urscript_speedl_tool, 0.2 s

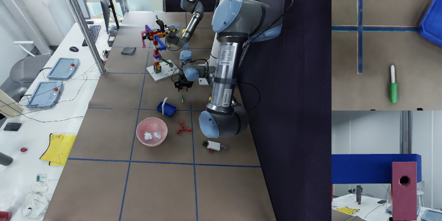R -191 744 1257, -89 -1 -45, -45 -1 89, 13. L 116 931 851, 0 100 0, -100 0 -1, 57. Camera 1016, -1 82 58, 100 2 0

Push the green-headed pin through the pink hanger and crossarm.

speedl(in_tool([0.011, 0.000, 0.001, 0.00, 0.00, 0.00]), a=5) # right
rq_move(255) # right
speedl(in_tool([0.000, 0.000, 0.000, 0.00, 0.00, 0.00]), a=5) # left
rq_move(89) # left
